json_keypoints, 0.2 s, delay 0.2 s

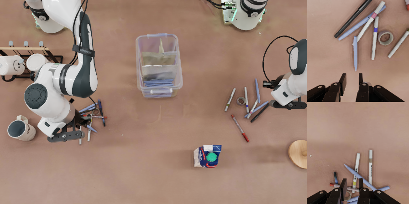R 613 -278 118, -1 5 -100, 13 -99 -5, 26. L 443 534 130, -38 1 -93, -5 -100 1, 26. Camera 860 38 1059, -35 -1 -94, 1 100 -2
{"right": {"points": [614.0, -283.7, 238.3, 609.7, -255.1, 119.6, 616.0, -300.9, 117.3]}, "left": {"points": [488.6, 532.6, 241.0, 442.2, 511.1, 130.0, 444.4, 556.8, 129.7]}}

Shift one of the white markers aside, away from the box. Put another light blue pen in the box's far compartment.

{"right": {"points": [632.8, -275.8, 161.1, 632.6, -253.1, 41.0, 631.1, -299.3, 41.1]}, "left": {"points": [511.1, 529.8, 155.9, 453.0, 509.8, 50.2, 455.6, 555.9, 50.1]}}
